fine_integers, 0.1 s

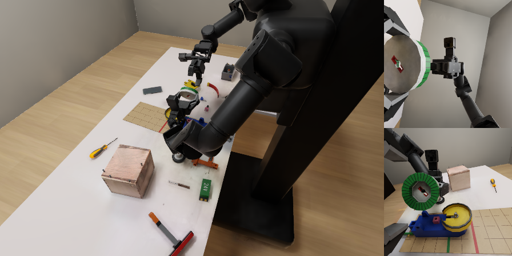R 321 -93 259, 1 85 -53, -17 -52 -83, 107. L 326 -48 228, -4 -98 22, -98 7 16, 96. Camera 57 743 851, 21 -65 -73, -95 -31 0
32120,-9298,25919,-21252,1901,909,10660,32561,-4771,22771,10855,-9599,11395,9592

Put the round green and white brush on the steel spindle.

32118,-9298,25919,-21252,1901,909,10660,32235,-5377,23031,10433,-9383,11515,5486
